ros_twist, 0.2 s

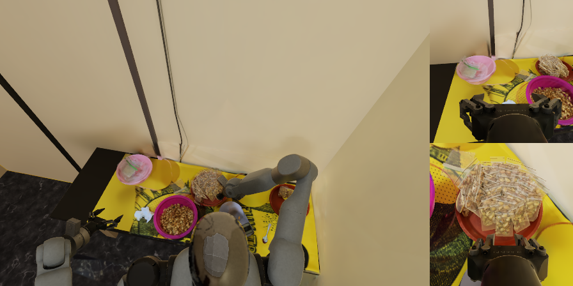R 475 -60 75, 34 18 -92, 65 -75 10, 43. L 294 470 289, 74 -29 -60, -34 -94 3, 102. Camera -116 23 1304, 63 -4 -77, -3 -100 2

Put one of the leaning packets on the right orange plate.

right_twist: {linear: {x: 0.033, y: 0.019, z: -0.089}, angular: {x: 0.01, y: 0.01, z: -0.07}}
right_gripper: {position: 0.042}
left_twist: {linear: {x: 0.000, y: 0.000, z: 0.000}, angular: {x: 0.00, y: 0.00, z: 0.00}}
left_gripper: {position: 0.102}
